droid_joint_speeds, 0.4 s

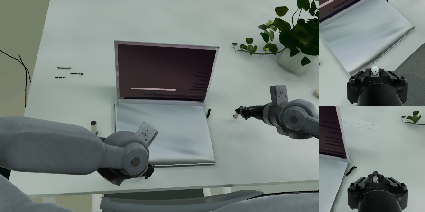R joints -23 29 -43 99 88 -25 31, 557 -284 68, 63 9 -77, 15 -99 0, 13. L joints -11 -37 91 -124 -105 24 -43, 343 89 66, 31 -26 -91, -63 -78 0, 20. Camera -3 197 847, 58 -18 -79, -10 -98 15

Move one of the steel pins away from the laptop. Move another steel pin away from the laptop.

[-0.02, -0.12, 0.02, -0.08, 0.02, 0.06, -0.12, 1.00, -0.07, 0.39, 0.10, -0.01, 0.20, 0.05, 0.23, 1.00]
